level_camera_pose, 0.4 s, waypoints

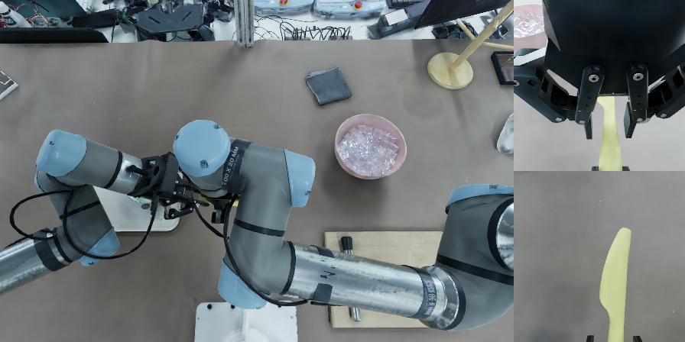R -72 655 158, 0 100 0, -8 0 -100, 36. L -125 657 164, 67 74 -7, -11 0 -99, 23. Camera 823, 0 94 34, 100 0 0
R482664290500600500492500400036 L469664291567574493489500401023

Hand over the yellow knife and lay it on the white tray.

R493650290500600500492500400040 L469664291567574493489500401000
